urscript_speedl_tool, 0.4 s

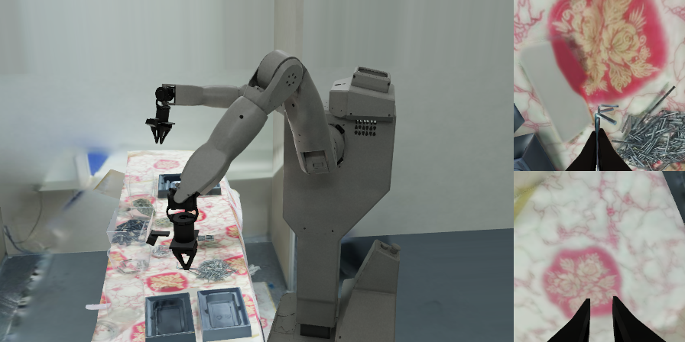R -433 739 2411, -15 97 -16, -93 -9 36, 18. L -200 802 1416, 0 100 5, 7 -5 100, 2. Base. Head 22 56. Camera 866, 0 34 94, 100 0 0

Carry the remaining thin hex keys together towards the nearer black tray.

speedl(in_tool([0.000, 0.000, 0.000, 0.00, 0.00, 0.00]), a=5) # right
rq_move(204) # right
speedl(in_tool([-0.003, 0.000, 0.000, 0.00, -0.01, 0.00]), a=5) # left
rq_move(255) # left
set_base([0.000, 0.000, 0.000])
set_head([0.00, 0.00])
